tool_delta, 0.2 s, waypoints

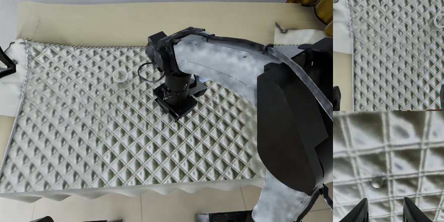R 31 522 246, -3 99 -10, 68 -6 -73, 34. L -297 263 202, -1 89 45, 100 -1 5, 98. Camera 556, 3 90 44, 100 -3 0

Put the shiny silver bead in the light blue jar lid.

R511492497507510500499 L500500500500500500501
